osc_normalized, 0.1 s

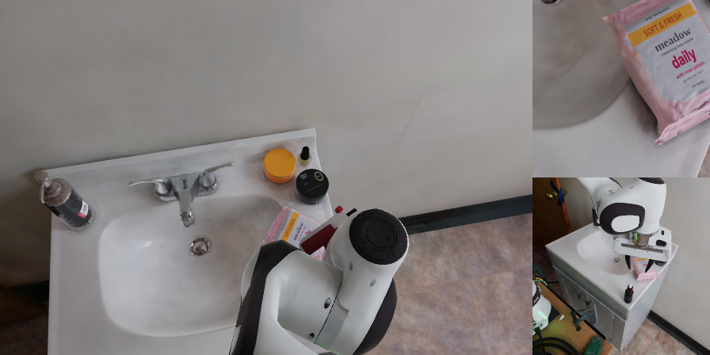R 348 -267 121, 11 -1 -99, 38 -93 5, 61. Camera 169 -103 949, 44 -9 -89, -22 -98 0

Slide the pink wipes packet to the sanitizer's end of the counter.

[0.138, 0.017, 0.016, -0.010, 0.020, 0.161, -1.00]
